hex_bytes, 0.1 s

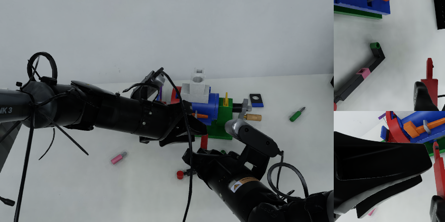R 46 434 301, -32 48 82, 77 64 -7, 3. L 32 413 341, 79 58 21, 62 -77 -19, 28. Camera 547, -4 72 69, 100 5 0

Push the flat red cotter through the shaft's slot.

800800800800800800FFF8058037E18008097FBB44
